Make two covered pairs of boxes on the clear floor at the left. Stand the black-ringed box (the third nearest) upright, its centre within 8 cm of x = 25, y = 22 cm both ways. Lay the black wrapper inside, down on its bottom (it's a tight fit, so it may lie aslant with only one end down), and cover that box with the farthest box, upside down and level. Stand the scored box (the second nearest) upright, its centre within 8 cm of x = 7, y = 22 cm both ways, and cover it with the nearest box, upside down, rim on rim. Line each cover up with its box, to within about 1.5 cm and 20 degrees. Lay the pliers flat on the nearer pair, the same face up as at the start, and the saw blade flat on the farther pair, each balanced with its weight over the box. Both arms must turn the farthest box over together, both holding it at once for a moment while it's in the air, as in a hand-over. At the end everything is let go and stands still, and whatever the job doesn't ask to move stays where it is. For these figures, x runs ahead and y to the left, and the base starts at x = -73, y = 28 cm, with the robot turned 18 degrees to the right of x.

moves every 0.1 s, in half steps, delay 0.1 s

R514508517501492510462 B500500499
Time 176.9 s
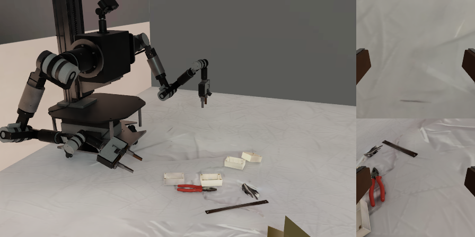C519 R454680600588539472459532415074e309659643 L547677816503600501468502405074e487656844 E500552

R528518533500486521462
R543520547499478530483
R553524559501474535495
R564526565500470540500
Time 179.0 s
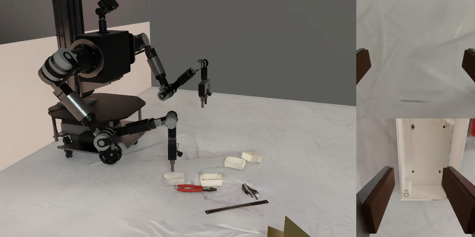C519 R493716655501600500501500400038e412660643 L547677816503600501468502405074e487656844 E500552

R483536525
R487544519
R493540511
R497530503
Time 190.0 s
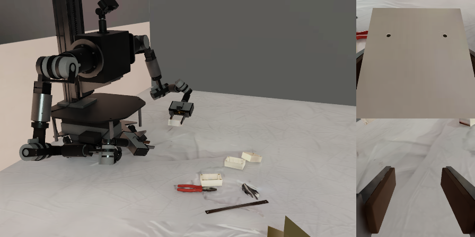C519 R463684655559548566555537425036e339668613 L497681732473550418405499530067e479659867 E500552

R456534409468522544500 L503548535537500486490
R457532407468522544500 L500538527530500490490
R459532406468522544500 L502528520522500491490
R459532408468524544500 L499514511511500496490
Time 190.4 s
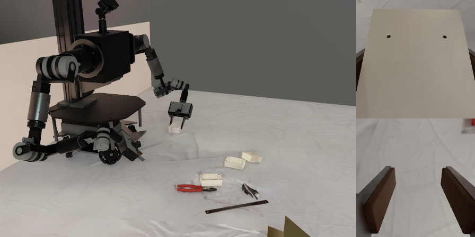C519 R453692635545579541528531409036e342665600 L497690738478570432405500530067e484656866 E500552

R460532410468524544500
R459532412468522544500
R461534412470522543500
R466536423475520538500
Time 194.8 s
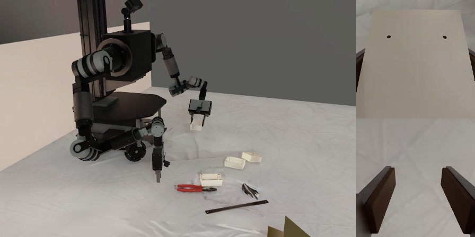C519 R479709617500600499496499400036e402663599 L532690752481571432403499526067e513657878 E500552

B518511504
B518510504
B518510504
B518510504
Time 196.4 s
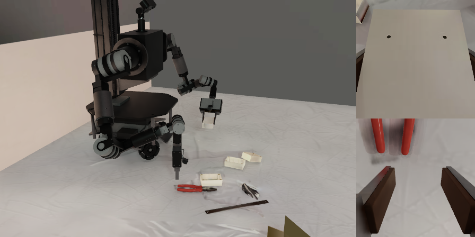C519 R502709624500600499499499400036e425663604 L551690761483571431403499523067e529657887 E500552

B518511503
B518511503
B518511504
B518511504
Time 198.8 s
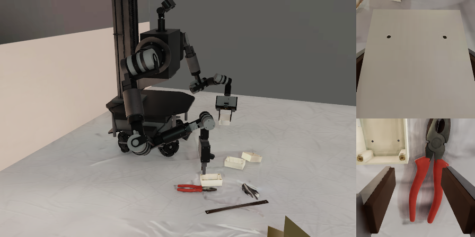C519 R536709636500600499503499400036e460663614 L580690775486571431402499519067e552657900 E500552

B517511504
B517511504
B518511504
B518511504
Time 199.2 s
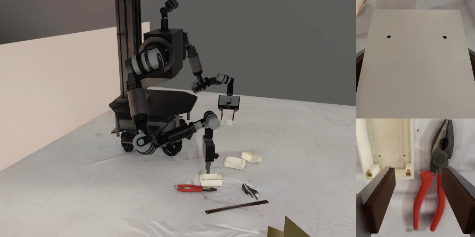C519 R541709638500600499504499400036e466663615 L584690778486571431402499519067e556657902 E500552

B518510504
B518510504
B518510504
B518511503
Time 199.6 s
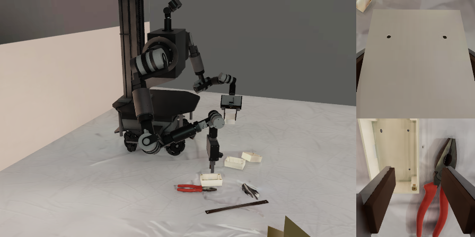C519 R547709641500600499504499400036e471663617 L589690780487571430402499518067e560657904 E500552

B518511503
B518511504
B514508503
B509505502
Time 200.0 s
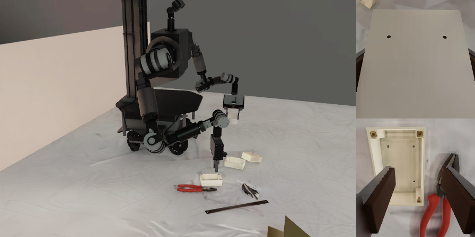C519 R552709643500600499505499400036e476663619 L593690783487571430402499518067e563657906 E500552

B505503501
hold
hold
hold
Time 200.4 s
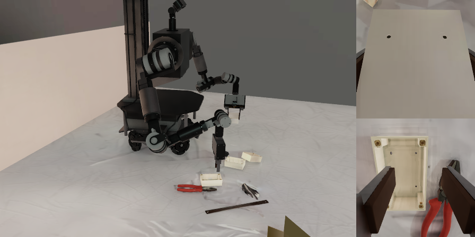C519 R553709643500600499505499400036e477663619 L594690783487571430402499517067e565657907 E500552

R499522492
R497544486500498500500
R495558487
R496566489
R497554493
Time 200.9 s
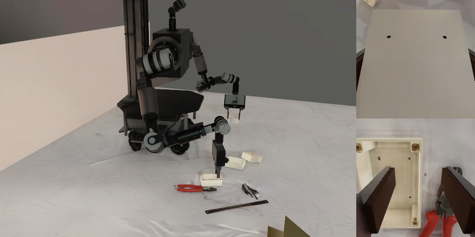C519 R553721640500600499506499400036e474663620 L594690783487571430402499517067e565657907 E500552

R498540498
R498526500
R498518500
R498510500
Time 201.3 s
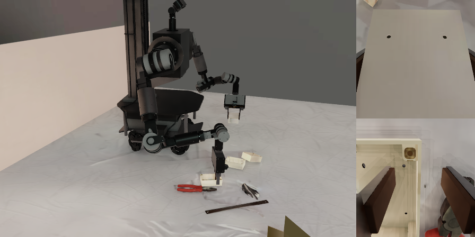C519 R553727640500600499506499400036e472664621 L594690783487571430402499517067e565657907 E500552

hold
hold
hold
hold
R500500500500498500464
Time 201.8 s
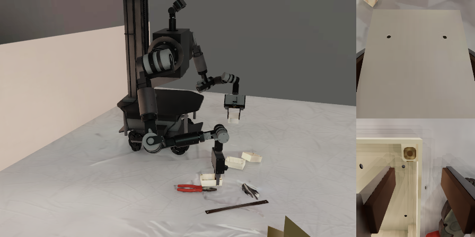C519 R553728640500600499506499400036e472664621 L594690783487571430402499517067e565657907 E500552

R500500500500498500464
R500500500500500500486
hold
hold
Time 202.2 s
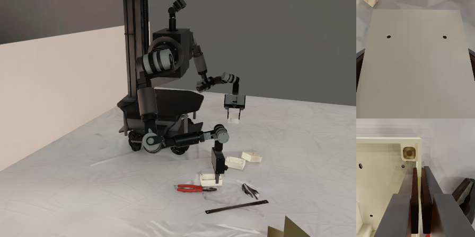C519 R553728640500600499506499400002e472664621 L594690783487571430402499517067e565657907 E500552

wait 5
R500478500
R500458500
R505438505502498500499
R508426511502496500499
R514434520500492498499
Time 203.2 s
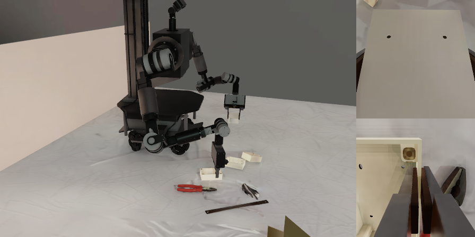C519 R553715642499600500508500400002e476663620 L594690783487571430402499517067e565657907 E500552

R516442530500488498499
R510468521500492500499
R505492505
hold
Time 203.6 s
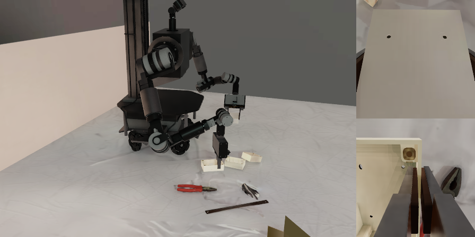C519 R555708645500600500513500401002e482663621 L594690783487571430402499517067e565657907 E500552

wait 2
R511500526500490500499
R522500553500482500499
R536500581500472498499
R543500600500464498499
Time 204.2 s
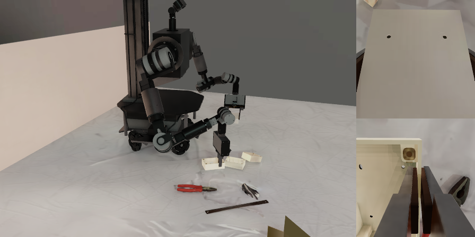C519 R559708656500600500526500403002e488664625 L594690783487571430402499518067e565657907 E500552

R547498611500460500499
R550498617500460500499
R553498618500458500499
R551498619500458500499
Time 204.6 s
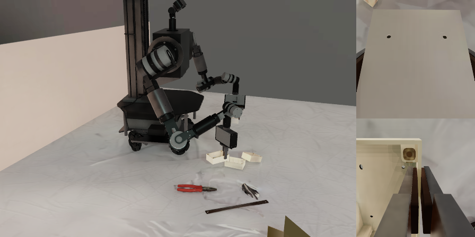C519 R569709680500600499554500416002e504665638 L594690783487571430402499517067e565657907 E500552

R551496619502458500499
R551496619502458500499
R551498619500458498499
R551498619500458498499
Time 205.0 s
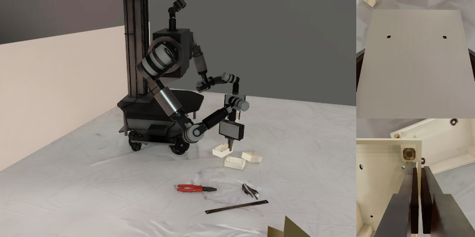C519 R580709706500600500578500437002e520661653 L594690783487571430402499517067e565657907 E500552

R551498619500458500499
R549496619500460500499
R548502617500460500499
R548508615500458500499
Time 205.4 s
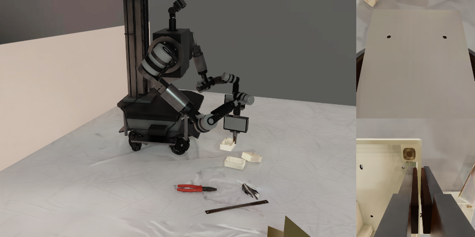C519 R591709731500600500593500465002e533654670 L594690783487571430402499517067e565657907 E500552

R535536589500468500499
R524564563500480500499
R512564530498490500499
R502554510
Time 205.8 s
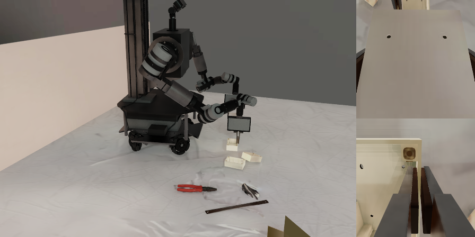C519 R597720745500600500598500481002e539649683 L594690784488571430401499517067e564657907 E500552

R498538502
R498526500
R500516500
R498510500
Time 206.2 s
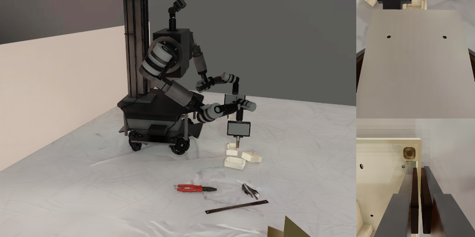C519 R597726746500600500598500481002e538649685 L594690784488571430401499517067e564657908 E500552

R498506500
R500502498
Re507496493
hold
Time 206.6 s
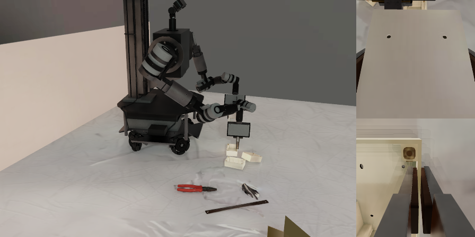C519 R597727746500600500598500482002e538649685 L594690784488571430401499517067e564657908 E500552

hold
hold
hold
hold
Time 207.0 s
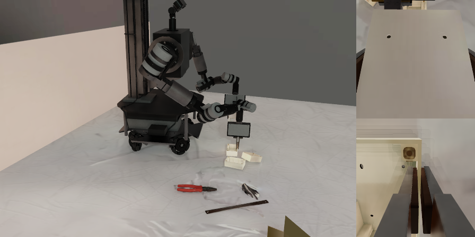C519 R597727746500600500598500482002e538649685 L594690784488571430401499517067e564657908 E500552

hold
hold
R500500500500500500535
R500500500500500500535
R500500500500500500517
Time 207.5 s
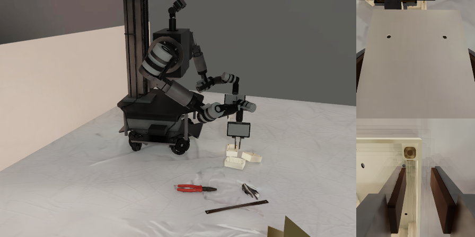C519 R597727746500600500598500482036e539649685 L594690784488571430401499517067e564657908 E500552

hold
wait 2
R500478500
R500458500
R504434497
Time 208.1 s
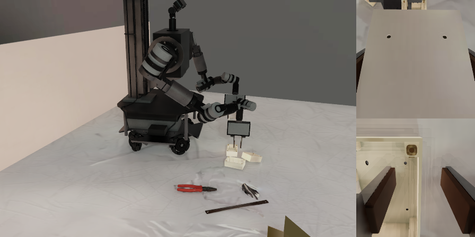C519 R597723746500600500598500482036e540648684 L594690784488571430401499517067e564657908 E500552

R505416495500504500500
R519418462494526503500
R534426429491546506500
R546456406489560506500
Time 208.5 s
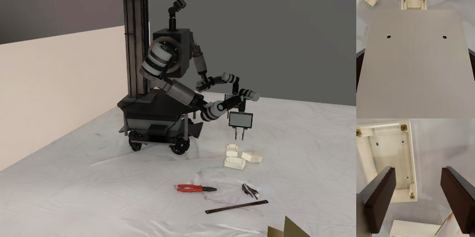C519 R600706737497600496593502463036e545644681 L594690784488571430401499517067e564657908 E500552

R550484393485568509500
R543500403487560508500
R540508417489552506500
R526522442491536504500
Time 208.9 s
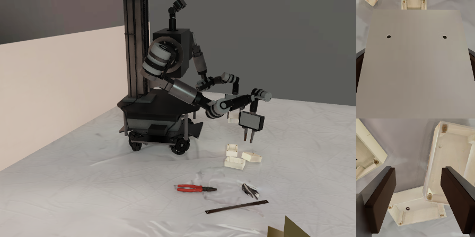C519 R610705716488599490566501425036e550639677 L594690784487571430401499517067e564657908 E500552

R514534467494520503500
R506522487498510502500
R500504498
hold
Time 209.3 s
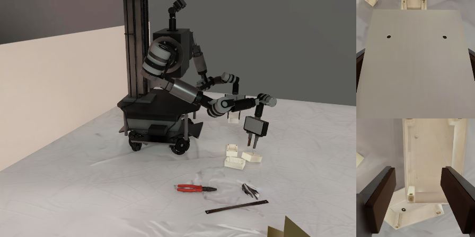C519 R612709712485598489559499419036e550638676 L594690784487571430401499517067e564657906 E500552

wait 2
R485512497502498500500 L498506476
R469522496 L494514454
R466536494502498500500 L487518429
R471544495 L485522409
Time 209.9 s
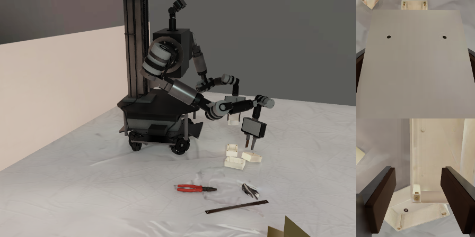C519 R607713712486599490560500420036e547642674 L593693775488571430401500517067e563659898 E500552

R481538495 L483526393e474528391
R491530496 L479530384e464528379
R495522497 L476532378
R496516499 L478532380
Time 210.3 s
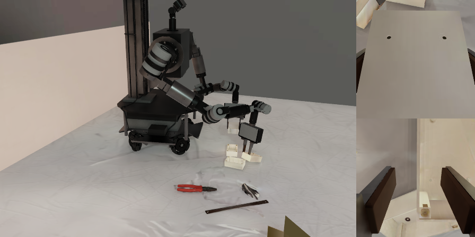C519 R604720711486599490560500420036e544646673 L589700751488571430401499517067e559663877 E500552

R498508500 L483548408e467504410
L488564433498500500490e463506432
L491562463
L496552489
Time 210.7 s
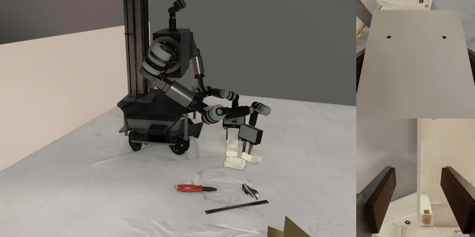C519 R604721711486599490560501420036e543646673 L587711736488570430401500517067e555664862 E500552

L498538498
L498526500
L500516500
L500510500
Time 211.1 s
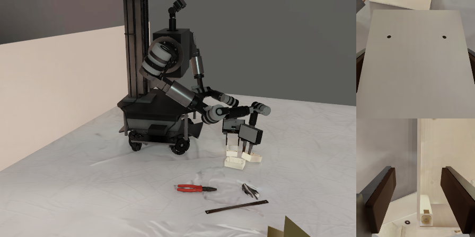C519 R604721711486599490560501420036e543646673 L587718736488570430401499517067e553664861 E500552

L500504500
hold
hold
hold
R500500500500500498464 L500500498500500498514
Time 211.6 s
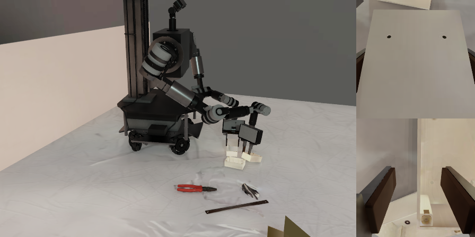C519 R604721711486599490560501420036e543646673 L587718736488570430401499517067e553664861 E500552

R500500498500500498464 L500500500500500498507
R500500498500500500486
hold
hold
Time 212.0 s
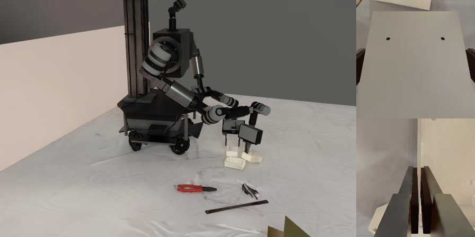C519 R604721711487599490560500420002e543646672 L587718735488570430401500517074e553664861 E500552

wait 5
R500474500
R500448500
R501424508507500495499
R501408514513498492499
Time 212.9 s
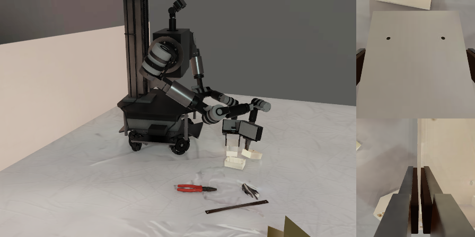C519 R604711712488599492561501421002e543646670 L587718736488570430401500517074e553665861 E500552

R497414517520496488499
R496424523526496485499
R496460511515498491499
R500492502
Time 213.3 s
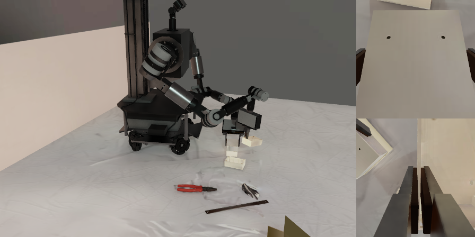C519 R603696715496600505563507423002e541648665 L587718736488570430401500517074e553665861 E500552

hold
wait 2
R498490511511498492499 L503484516
R496480521522496486499 L506468531
R491472530533492480499 L509450549494500501500
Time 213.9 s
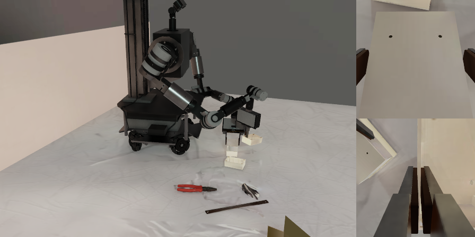C519 R603694718502599513565509425002e537651662 L587715739488570430401500517074e553665866 E500552

R489466539540490476499 L513436559486500501500
R487464541544492474499 L516424564469498496500
R488462543548492471499 L516416566452498495500e456520604
R485460541548490473499 L514422563449498497500e455514598
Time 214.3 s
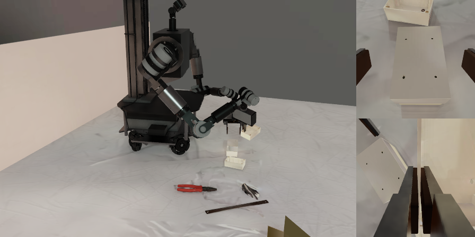C519 R601685727520586546573518435002e523660656 L590697752489551415401506516074e550668882 E500552

R483460542548490473499 L514426554447496500500
R486460543547490471499 L516426554445498502500
R486462543548490473499 L520424555446500506500
R484460544548490473499 L524422553447502510500
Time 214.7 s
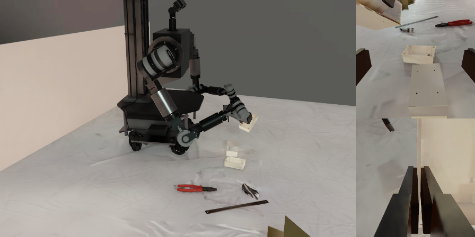C519 R599675737531558576583522449002e505668656 L594680763490512401401511512074e543669895 E500552

R483460542548492473499 L528418552448504514500
R486460543550492472499 L529416549448508518500
R486458545550490472499 L531418547451510519500e504502446
R486458543548490473499 L528424531458508516500e508500444
